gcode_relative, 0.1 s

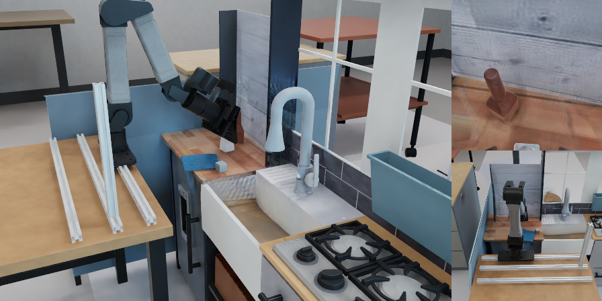R 339 -6 41, 81 14 -57, 17 -98 0, 71. Camera -195 -1178 534, 38 84 -38, 91 -41 0

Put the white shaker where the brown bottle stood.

G91 G1 X-0.1 Y1.7 Z0.4 A-0.2 B-0.2 C0.8 S71.0
